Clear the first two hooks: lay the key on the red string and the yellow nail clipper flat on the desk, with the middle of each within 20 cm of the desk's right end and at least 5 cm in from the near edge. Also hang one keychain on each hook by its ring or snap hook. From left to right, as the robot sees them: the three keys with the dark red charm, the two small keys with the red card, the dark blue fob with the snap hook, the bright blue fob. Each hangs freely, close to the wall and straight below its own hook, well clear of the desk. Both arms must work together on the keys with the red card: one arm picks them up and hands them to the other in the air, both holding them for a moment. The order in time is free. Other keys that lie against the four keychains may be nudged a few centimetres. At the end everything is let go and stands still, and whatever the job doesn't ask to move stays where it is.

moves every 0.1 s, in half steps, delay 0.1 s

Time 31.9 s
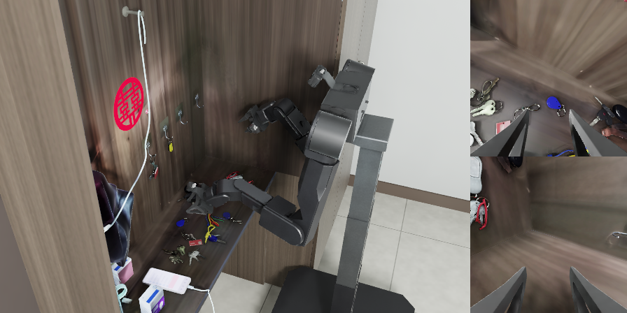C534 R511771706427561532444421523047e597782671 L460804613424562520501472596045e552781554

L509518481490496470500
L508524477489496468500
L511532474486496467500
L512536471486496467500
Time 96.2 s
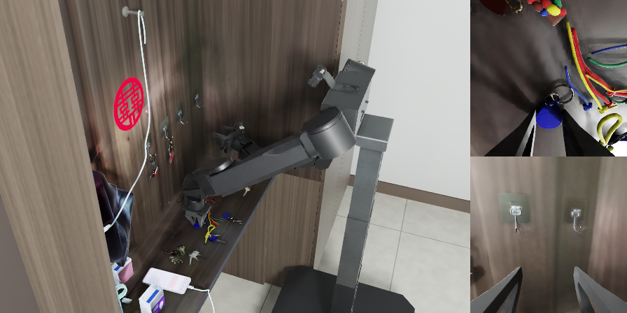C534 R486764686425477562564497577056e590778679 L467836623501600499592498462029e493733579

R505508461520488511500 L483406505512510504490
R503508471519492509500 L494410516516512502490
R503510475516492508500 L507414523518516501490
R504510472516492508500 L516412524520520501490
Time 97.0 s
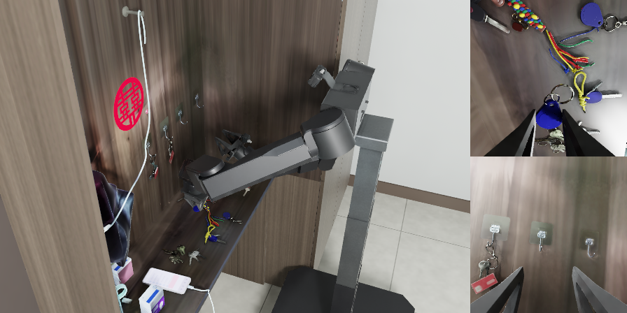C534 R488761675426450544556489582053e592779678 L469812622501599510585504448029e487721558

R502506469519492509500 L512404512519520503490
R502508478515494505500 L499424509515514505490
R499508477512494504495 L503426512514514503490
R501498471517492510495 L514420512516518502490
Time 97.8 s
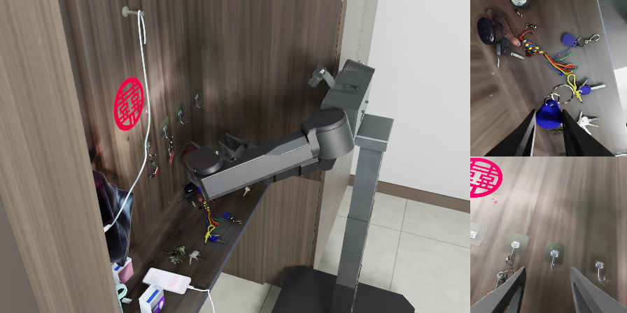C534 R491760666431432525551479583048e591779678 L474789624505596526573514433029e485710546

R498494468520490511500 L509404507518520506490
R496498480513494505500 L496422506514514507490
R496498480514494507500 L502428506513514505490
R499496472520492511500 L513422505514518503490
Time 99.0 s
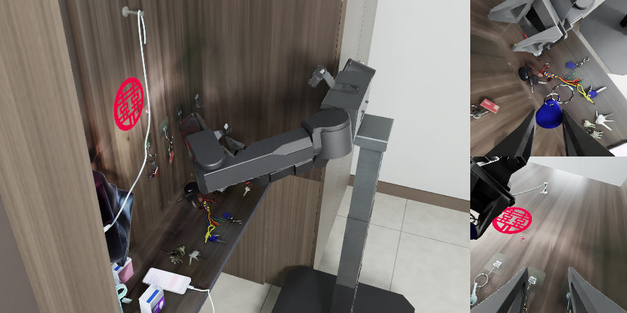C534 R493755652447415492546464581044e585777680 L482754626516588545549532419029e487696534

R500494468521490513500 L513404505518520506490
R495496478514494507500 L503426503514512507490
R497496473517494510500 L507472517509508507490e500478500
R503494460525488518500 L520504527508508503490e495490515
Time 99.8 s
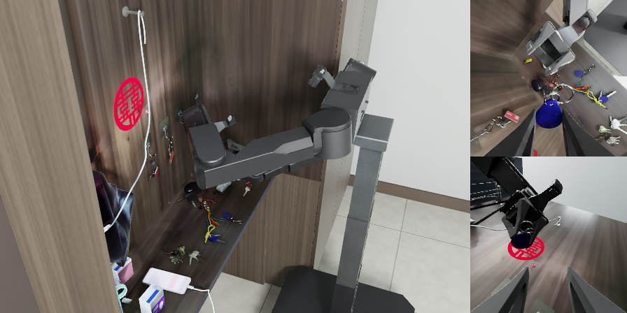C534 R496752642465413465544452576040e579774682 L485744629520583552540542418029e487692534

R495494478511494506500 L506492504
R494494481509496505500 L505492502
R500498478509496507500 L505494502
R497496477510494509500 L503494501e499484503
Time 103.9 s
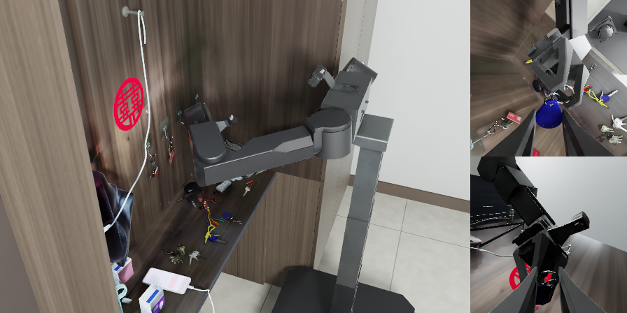C534 R494740627479417448548445569023e569769682 L486743630520583552538543418029e487690534

R500500500500500500478
R500500500500500500478
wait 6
L500500500500500500518
L500500500500500500518
L500500500500500500517
hold
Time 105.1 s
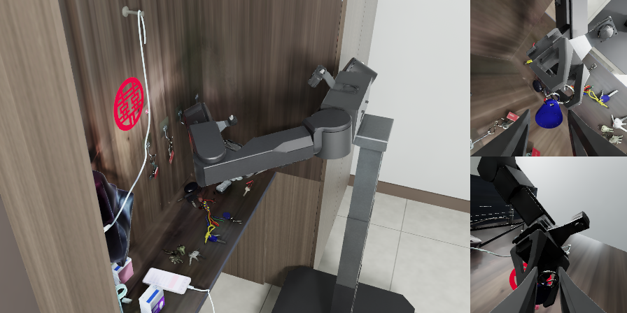C534 R494740627479417449548445569023e569769682 L486743630520583552538543418043e487690534

hold
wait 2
L494478485
L488454470
L479454448
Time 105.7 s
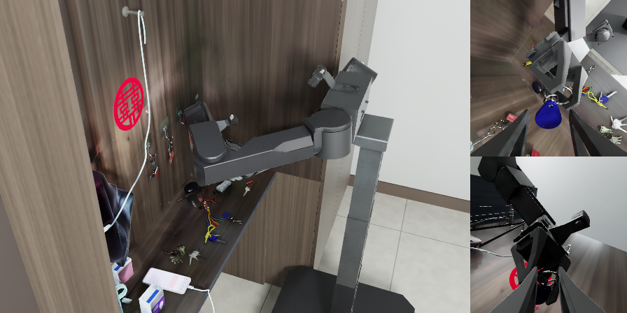C534 R494740627479417449548445569023e569769682 L487740628522583551537542417045e488689532

L475468430
L482490447
L491506452e520490459
L493518451e520492459
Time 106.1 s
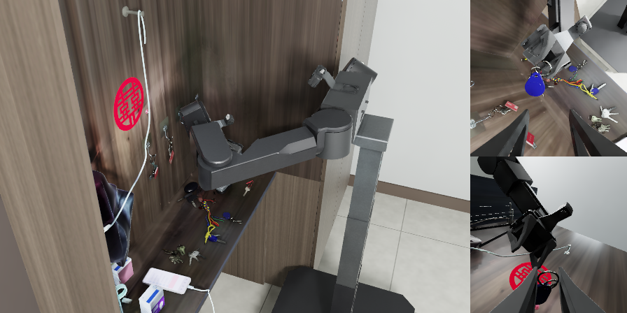C534 R494740627479417449548445569023e569769682 L484736618521582553538543418045e491686524

L498522442
L492518456
L499516470
L499518472
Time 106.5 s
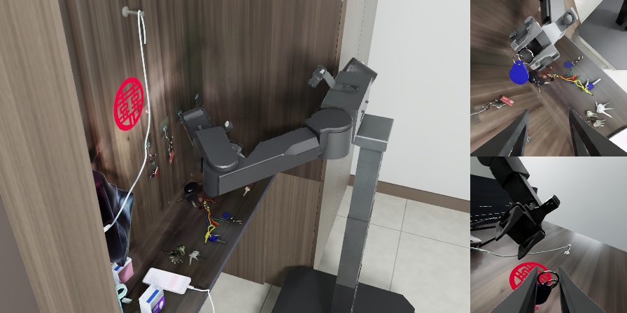C534 R494740627479417449548445569023e569769682 L482738610520582553538544418045e495685517

L501520471
L498520468
L498516475e509494485
L501516480e509492490
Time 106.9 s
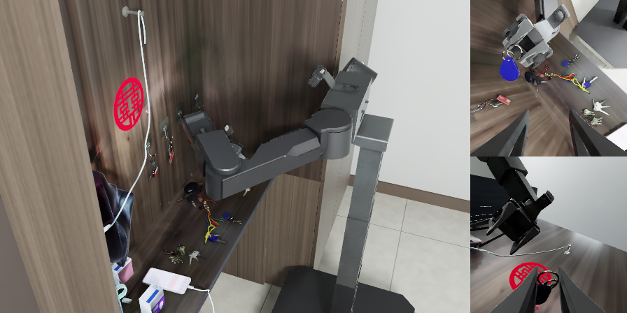C534 R494740627479417449548445569023e569769682 L483740607520582553537544418045e497685514

L499516477
L492504480
L493506479
L496508484
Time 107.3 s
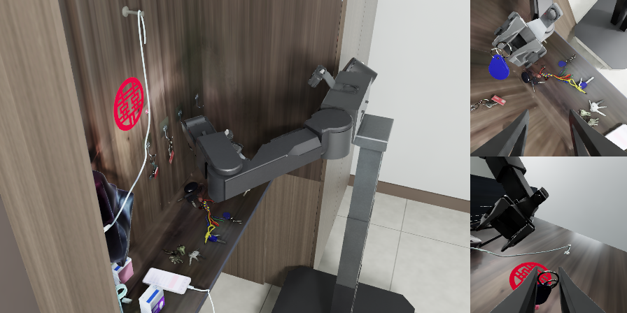C534 R494740627479417449548445569023e569769682 L483742604521582553537543418045e498685513

L498506490
L498506494
L498506494
L498506494
L498506494
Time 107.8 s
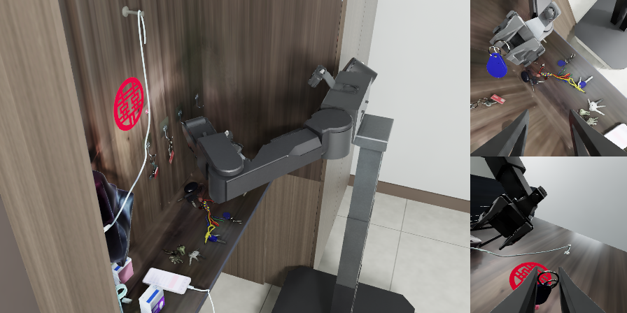C534 R494740627479417449548445569023e569769682 L483742603521582553537543418045e498685512

L498506496
L498504496
hold
hold
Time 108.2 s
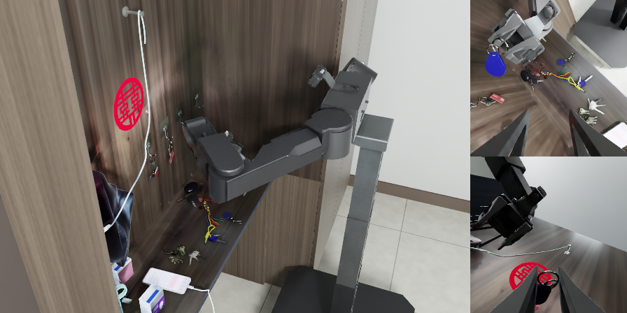C534 R494740627479417449548445569023e569769682 L482742602520583552537543418045e499685511

R496498506497500499490e500500500
R483492522492504492490e505502502
R464484543484510483490e508504503
R449476571477516477490e515506505
R439474594471518471490e518508508
R433476616467520466490e523510508
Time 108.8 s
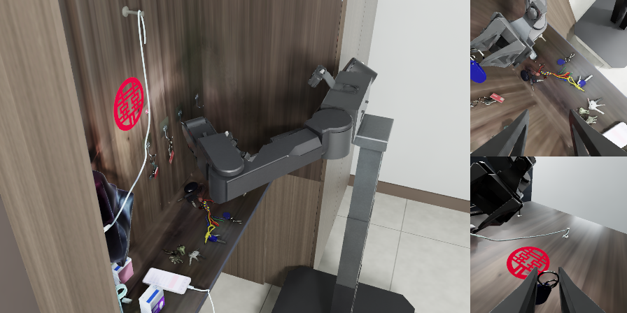C534 R483735638462415463545448573023e571770682 L482742602520583552537543418045e499685511

R438488632464522461490e532512509
R440496648461524458490e535514507
R451506659460524456490e536514509
R462514669460524456490e537512511
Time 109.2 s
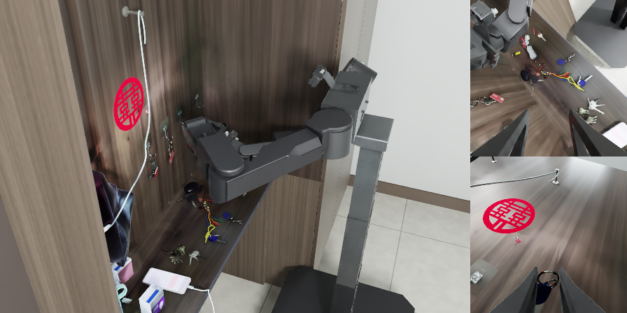C534 R470734660436424489540455580023e574772682 L482742602520583552537543418045e499685511

R478524667463522457490e541512511
R495532665465522456490e541514509
R510536656467520457490e542512508
R526538645469518461490e542512507
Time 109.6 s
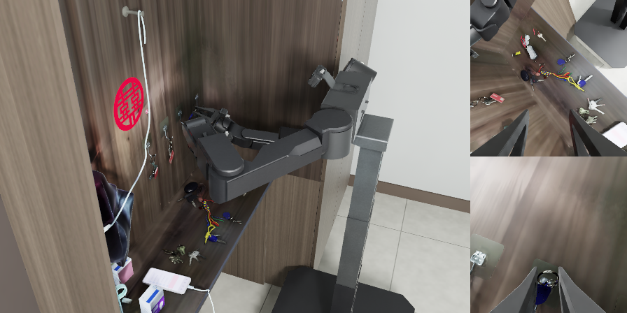C534 R463740690414452517537465586023e580774682 L482742602520583552537543418045e499685511

R535536633474516463490e537510506
R542536617477514466490e535510505
R549532603481512471490e532508504
R549528588486510476490e530506505
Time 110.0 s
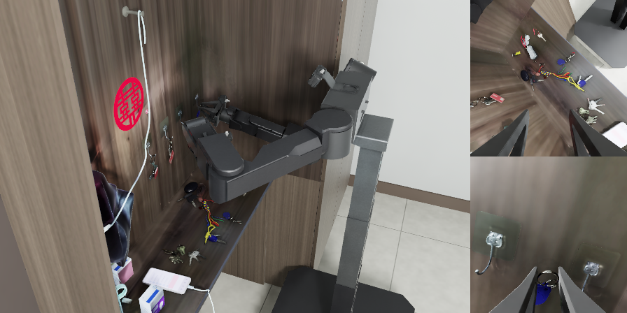C534 R468749712407482531535472589023e586776682 L482742602520583552537543418045e499685511

R547524571490510480490e526506505
R537518554494508485490e519504505
R527510534498504490490e515502505
R515504522e511500506
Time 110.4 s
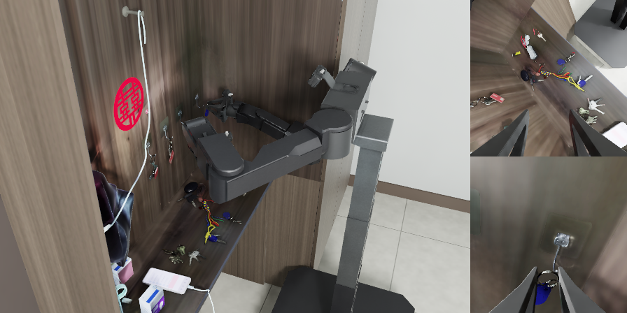C534 R474753722407497536536475590023e589777682 L482742602520583552537543418045e499685511

R511502515
R509504511
R509504511
R510504513
R508504514
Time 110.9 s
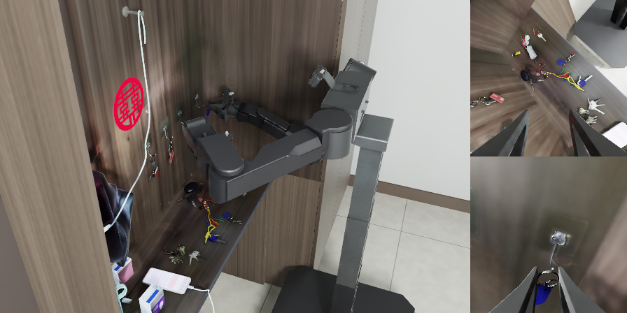C534 R475753723407498537536475590023e590777682 L482742602520583552537543418045e499685511

R506502510
R502502506
hold
hold
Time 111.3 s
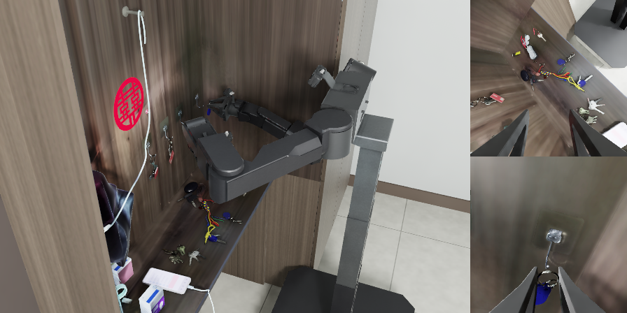C534 R476754725407498537536474589023e590777682 L482742602520583552537543418045e499685511

R495502504
R490504506
R485506506
R483512507
R482508508
R477500507
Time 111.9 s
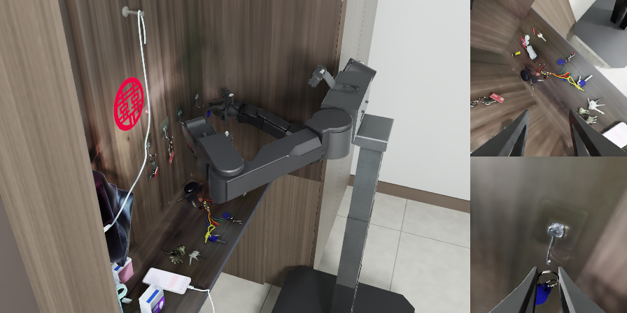C534 R474757725407500537536474590023e590777683 L482742602520583552537543418045e499685511

R477498507
R482502508
R483508507
R483510507
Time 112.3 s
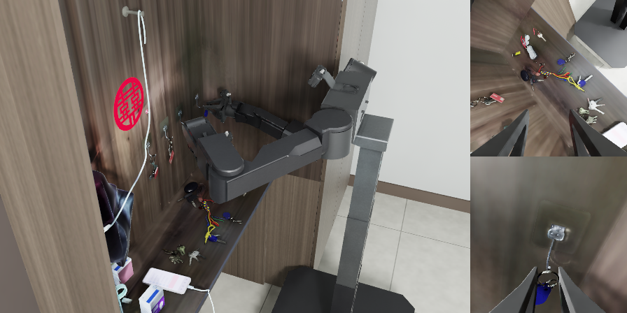C534 R472757726407499537536475590023e588776684 L482742602520583552537543418045e499685511

R484512509
R486506508
R490504506
R493498503
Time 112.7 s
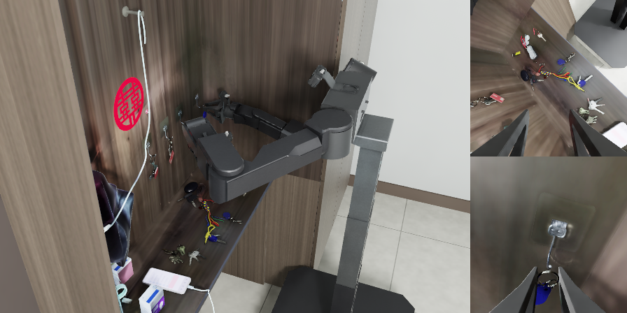C534 R471759727407500537535475590023e587776684 L482742602520583552537543418045e499685511

R493498503
R494496502
R494496502
R494498502
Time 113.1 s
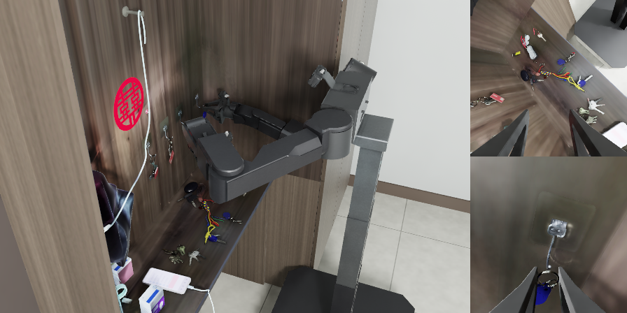C534 R470758728407500537536474590023e586776684 L482742602520583552537543418045e499685511

hold
hold
hold
hold
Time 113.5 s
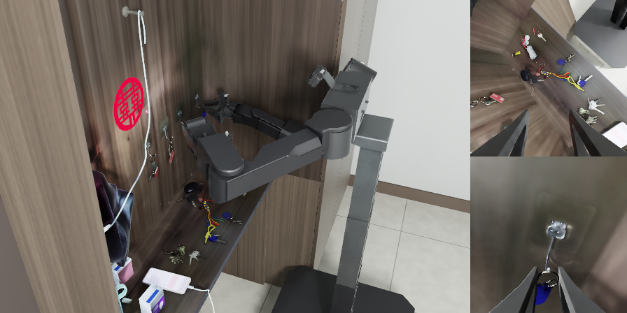C534 R470758728407500537536474590023e586775685 L482742602520583552537543418045e499685511

hold
R497496499
R493492499
R490496502
R490502502
R491514504
R491516504
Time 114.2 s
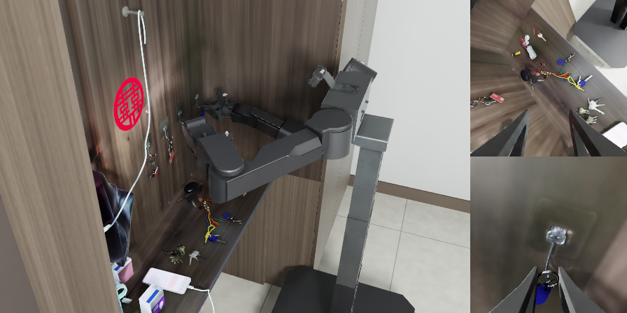C534 R468758728407499537536474590023e584775685 L482742602520583552537543418045e499685511

R491514504
R490514502
R494512500
R492510501
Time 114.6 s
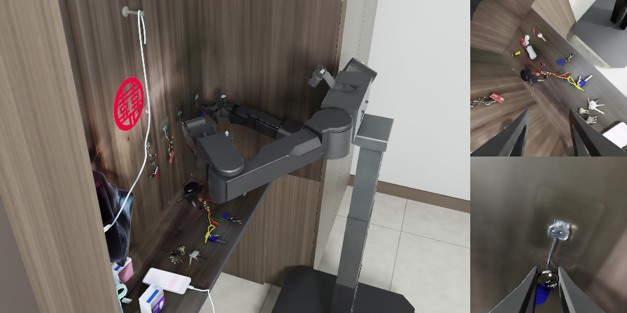C534 R467760729407499537536474590023e583774686 L482742602520583552537543418045e499685511

R490508502
R488510503
R489510500
R494506500
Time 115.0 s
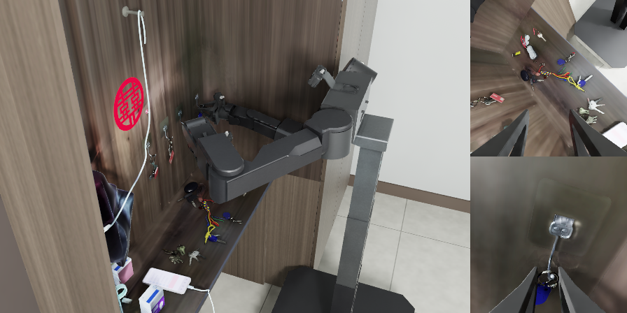C534 R465761730407499537536474590023e582773686 L482742602520583552537543418045e499685511

R497506499
R499506498
R499506498
R499506498
R498506496
R498506496
R499506498
R499504498
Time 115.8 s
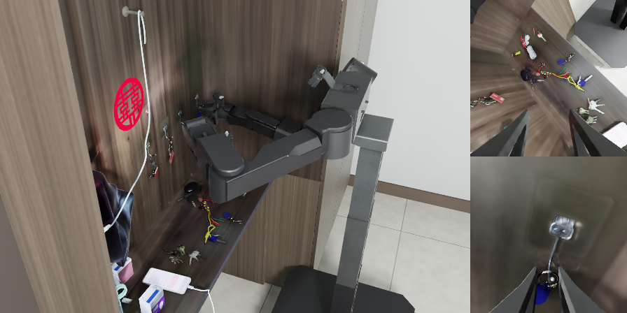C534 R465761730407499537536474590023e582773686 L482742602520583552537543418045e499685511

R499504498
R499504498
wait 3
R501502497498500501524
R500502500498500501524
R500500500500500500522
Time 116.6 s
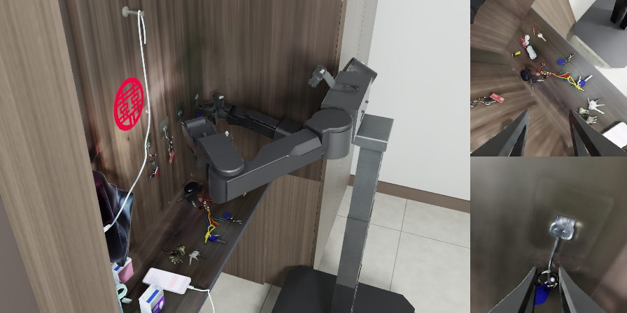C534 R464762730407499537536474590032e581773686 L482742602520583552537543418045e499685511

R500492500501500502505
R502490499
R502490499
R500492500
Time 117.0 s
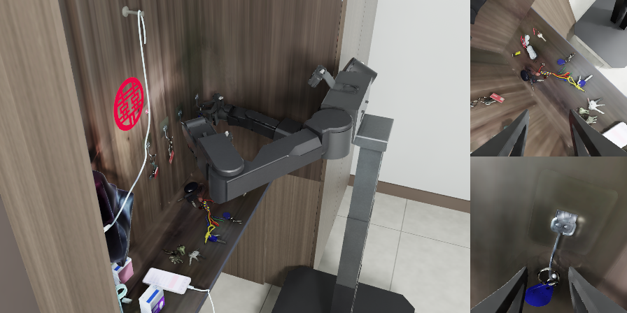C534 R464763730407500537536474590045e582773686 L482742602520583552537543418045e499685511

R517490493
R533494486
R552496479
R557510476
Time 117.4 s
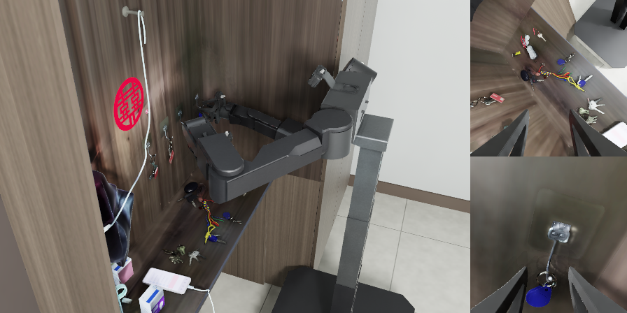C534 R467760729407498537536473589045e584774685 L482742602520583552537543418045e499685511

R547506483
R535494490
R531494491
R529494492
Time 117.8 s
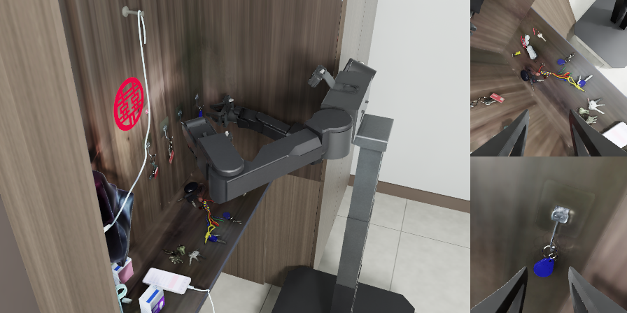C534 R475761725407498537536473589045e592778682 L482742602520583552537543418045e499685511

R527506493
R522506495
R517500495
R518500497
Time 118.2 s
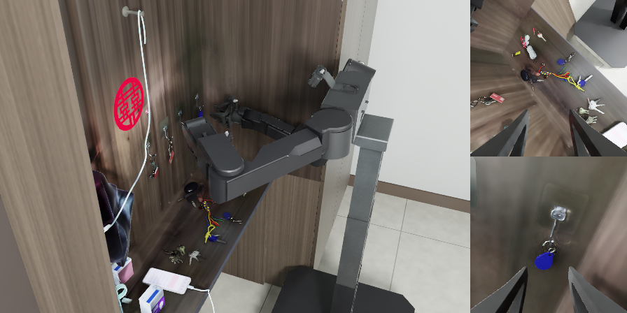C534 R480761724407498537536473589045e596779680 L482742602520583552537543418045e499685511

R520504496
R518504497
R512504497
R506500500
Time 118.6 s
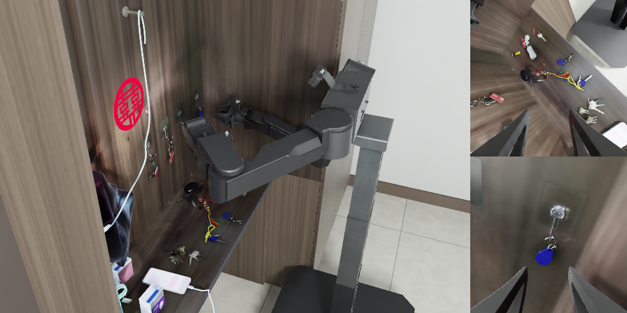C534 R482762723407498537536473589045e598780680 L482742602520583552537543418045e499685511

R504500500
R504500500
R504502500
R503502503
R503504501
hold
R494504492499498498500e498500501
R475512467495490493500e488498503
R449524428492476486500e475494508
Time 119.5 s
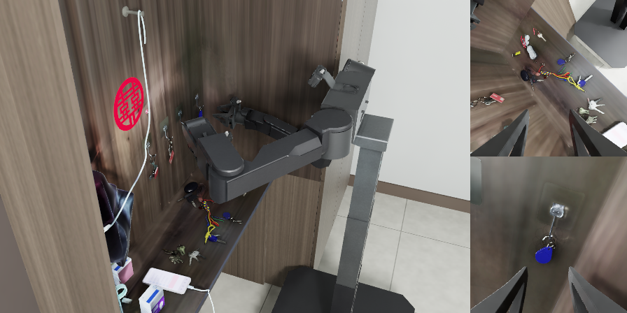C534 R482763722407499537536474590045e598780680 L482742602520583552537543418045e499685511

R423534382492464480500e460490512
R412546350491456473500e446484516
R412550320494446466500e433480517
R427564297498440460500e426476515
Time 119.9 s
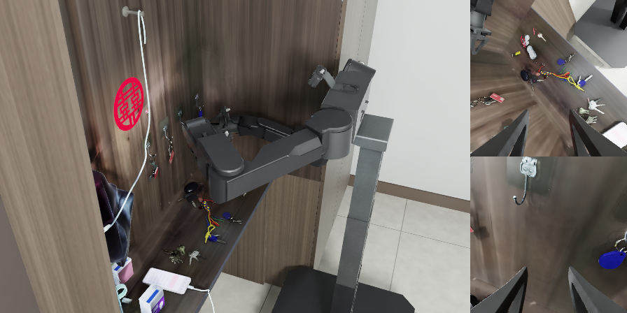C534 R468773694403521507502477597045e590777682 L482742602520583552537543418045e499685511

R448572286503436455500e422470515
R478584284513434449500e417466515
R506590300522434448500e417460513
R536594325531432448500e417456513
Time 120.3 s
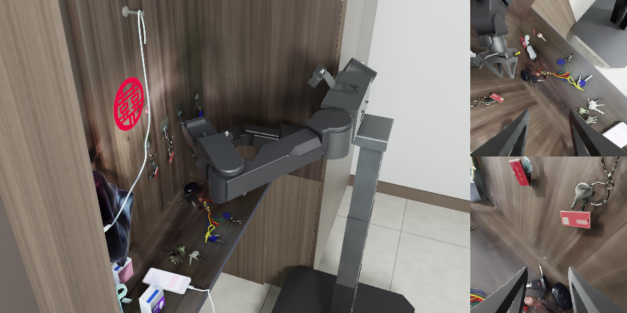C534 R464786658418550472457479588045e578772685 L482742602520583552537543418045e499685511

R557598362539434449500e420452510
R572598401545440451500e422450506
R577594440549444456500e426450505
R576584475552448459500e431448500
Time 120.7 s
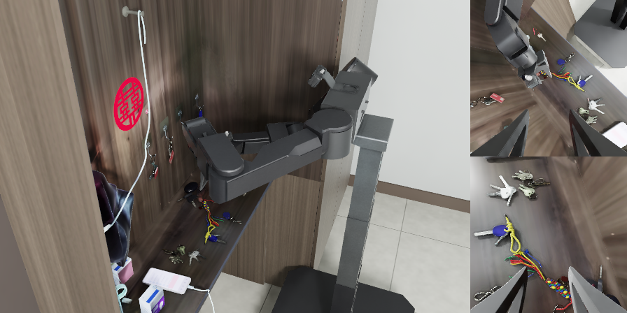C534 R477804631458582461417483553045e564764687 L482742602520583552537543418045e499685511

R568572508552456463500e437450500
R555556529549462471500e445454497
R544544543545466477500e454458498
R531532543538474482500e462466496
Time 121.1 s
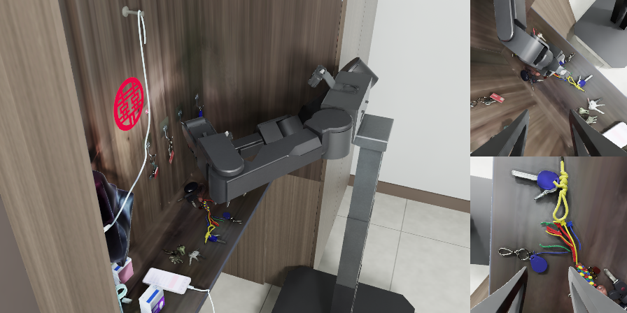C534 R492818632490598483402493520045e554756687 L482742602520583552537543418045e499685511

R517518536529482486500e470472495
R507508523518490492500e481482495
R498502512508496499500e488490496
R495500504
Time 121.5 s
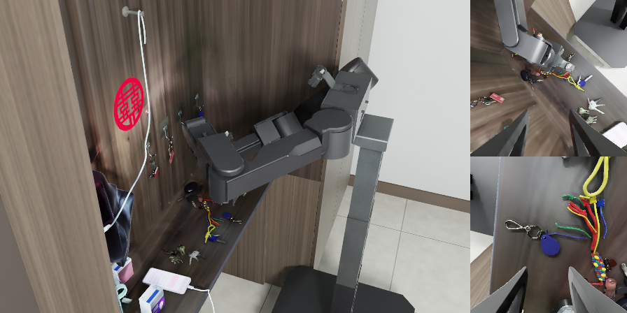C534 R496821637499600499400499509045e550752687 L482742602520583552537543418045e499685511

R492498506
R492498506
R492498508
R492498506
R493498505
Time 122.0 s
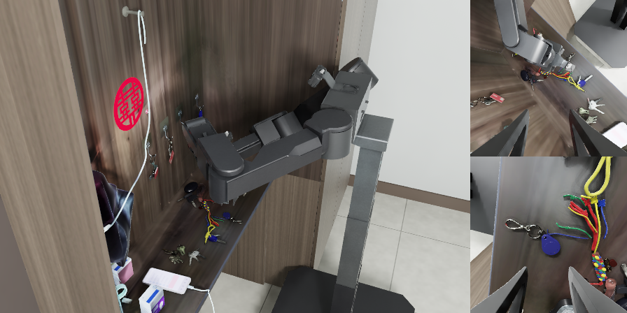C534 R496821638499600500400499508045e549751687 L482742602520583552537543418045e499685511

hold
hold
hold
R499524498500500500508
R498544501500500500508
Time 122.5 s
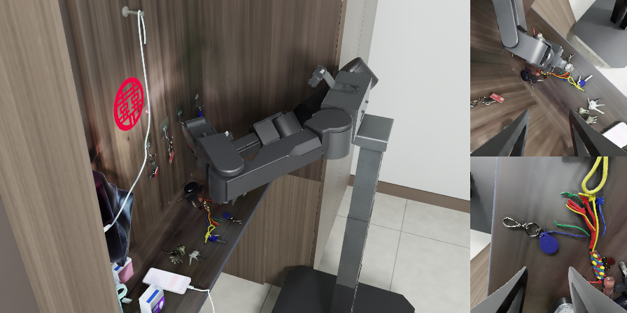C534 R495822638499600500400499508046e549751687 L482742602520583552537543418045e499685511

R504544505503502497506
R505538507503502497505
R503534503
R505532502
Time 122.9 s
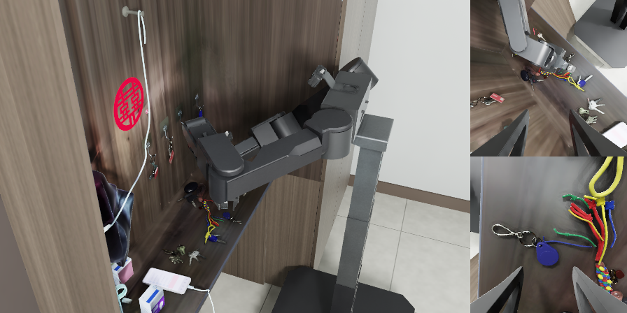C534 R495829638499600500400499507054e547751684 L482742602520583552537543418045e499685511

R503524503
R503520503
R503518503
R503518501
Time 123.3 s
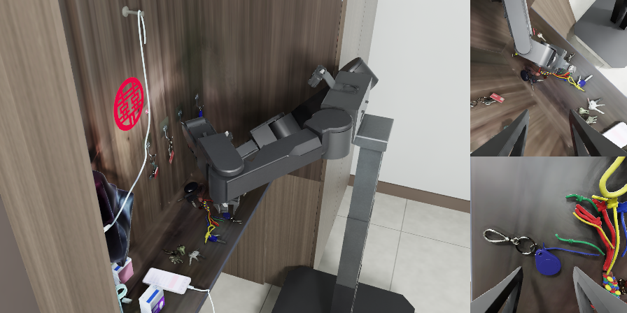C534 R495833638500600500400500508055e546751682 L482742602520583552537543418045e499685511

R503520501
R503520501
R503512503
R503506503
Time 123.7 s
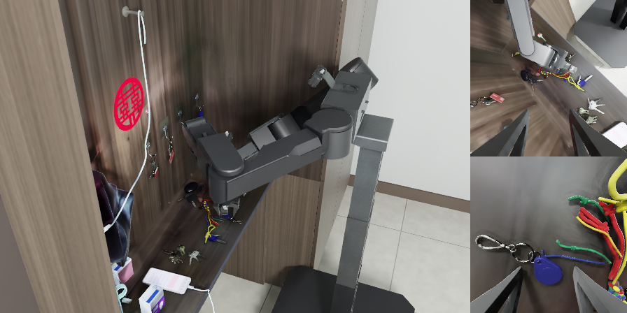C534 R495836638500600500400500508055e545751680 L482742602520583552537543418045e499685511

R503504501
R503504501
R503504501
R503502501
hold
R503504501500500500490
R501504502500500500490
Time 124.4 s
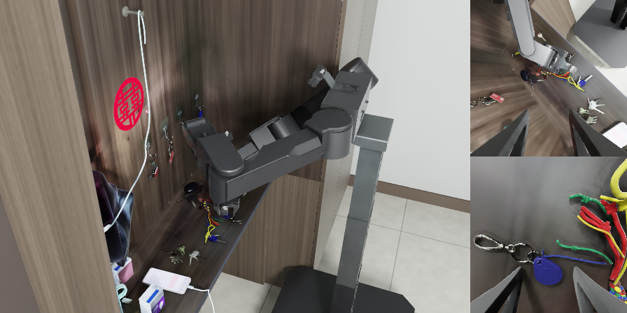C534 R495836638500600500400500508054e545750680 L482742602520583552537543418045e499685511

R501504502500500500493
R502506504
R501504502
hold
